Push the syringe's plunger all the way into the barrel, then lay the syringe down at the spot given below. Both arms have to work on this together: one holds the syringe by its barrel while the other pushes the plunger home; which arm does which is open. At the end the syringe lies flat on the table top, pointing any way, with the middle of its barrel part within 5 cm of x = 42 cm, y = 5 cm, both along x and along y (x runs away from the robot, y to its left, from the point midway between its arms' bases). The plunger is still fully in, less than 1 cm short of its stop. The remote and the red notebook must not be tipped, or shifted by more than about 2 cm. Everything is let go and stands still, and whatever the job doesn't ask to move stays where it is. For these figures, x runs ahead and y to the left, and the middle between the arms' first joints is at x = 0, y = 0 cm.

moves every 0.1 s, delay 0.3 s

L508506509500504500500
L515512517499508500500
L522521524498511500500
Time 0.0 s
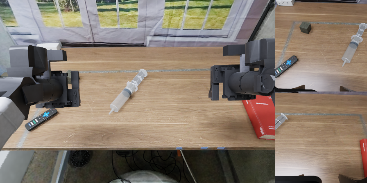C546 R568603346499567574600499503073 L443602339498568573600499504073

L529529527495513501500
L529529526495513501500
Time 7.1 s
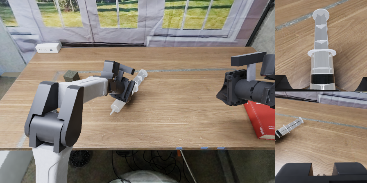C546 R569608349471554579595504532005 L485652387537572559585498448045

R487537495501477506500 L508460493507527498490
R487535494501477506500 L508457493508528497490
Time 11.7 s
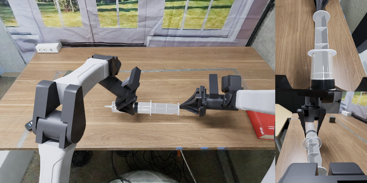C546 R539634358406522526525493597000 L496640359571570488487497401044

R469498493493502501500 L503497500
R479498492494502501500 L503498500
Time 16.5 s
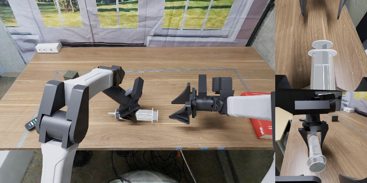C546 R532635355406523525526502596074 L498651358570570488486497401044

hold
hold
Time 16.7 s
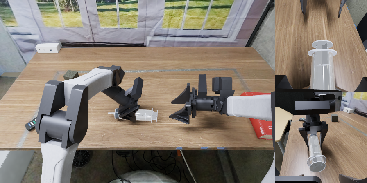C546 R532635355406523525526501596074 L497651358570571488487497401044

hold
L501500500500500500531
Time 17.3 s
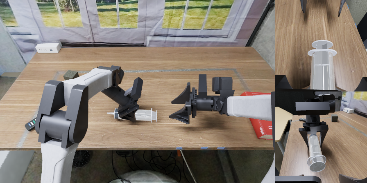C546 R532634355406523525526501596074 L497652358570571489487497401055

hold
hold
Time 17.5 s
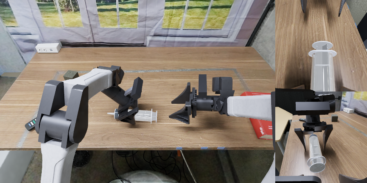C546 R532634355406523525526501596074 L497652358570571489487497401075

L496493500
L491487501
L484475503
L479463508503501499500
L477456515507502498500
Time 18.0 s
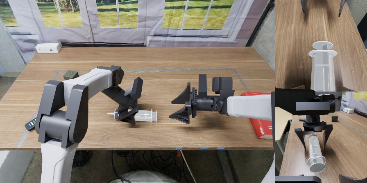C546 R532634355406523525526501596074 L497652358569571488487496401075

L477455515509503498500
L480462513509503498500
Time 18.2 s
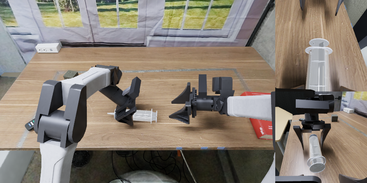C546 R532634355406523525526501596074 L494649356569571485489491401075

L481470512508503498500
L489479509507503498500
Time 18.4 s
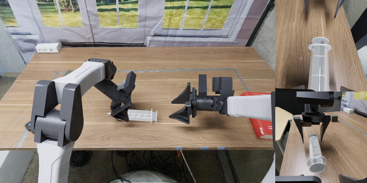C546 R532634355406523525526501596074 L489643357569571486490490401075

L496487509506503499500
L501493505504503499500
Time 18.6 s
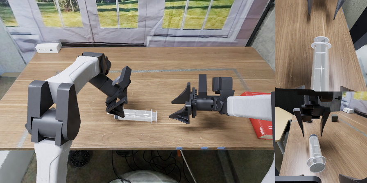C546 R532634355406523525526501596074 L485638359569571487490492401075

L501494504504503499500
L501495503503503499500
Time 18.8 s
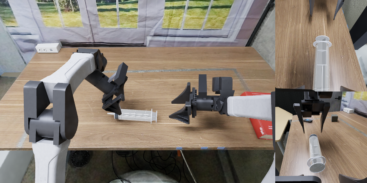C546 R532634355406523525526501596074 L483636360569571489490494401075

L501495503503502499500
L501496503503502499500
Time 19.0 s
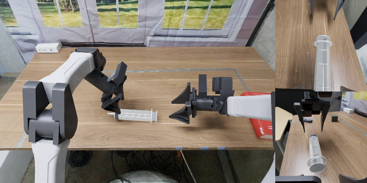C546 R532634355406523525526501596074 L483635360570571489490495401075

L501497502
L501497502
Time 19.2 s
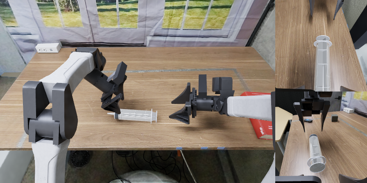C546 R532635355406523525526501596074 L483635360569571489488496401075

L501498501
hold
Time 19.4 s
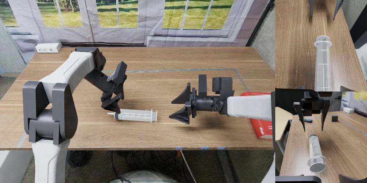C546 R532635355406523525526501596074 L483635361569571489488497401075

hold
hold
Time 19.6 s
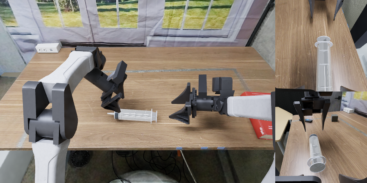C546 R532635355406523525526501596074 L483634361570571490487498401075

hold
hold
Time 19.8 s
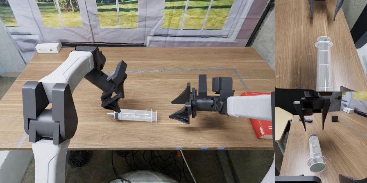C546 R532635355406523525526501596074 L483634361570571490487499401075

hold
hold
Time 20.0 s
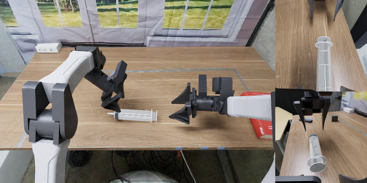C546 R532635355406523525526501596074 L483634361570571490487499401075

hold
hold
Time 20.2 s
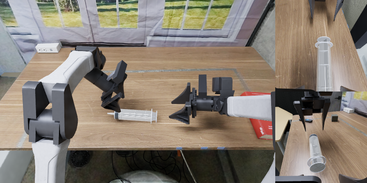C546 R532635355406523525526501596074 L483634361570571490487499401075

hold
hold
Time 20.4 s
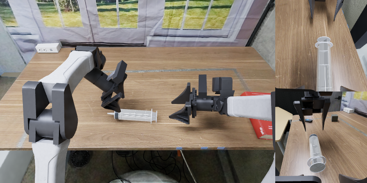C546 R532635355406523525526501596074 L483634361570571490487499401075

hold
hold
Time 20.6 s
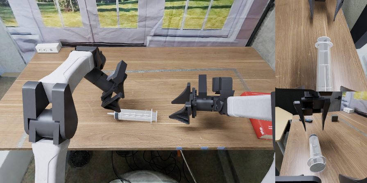C546 R532635355406523525526501596074 L483634361570571490487499401075

done
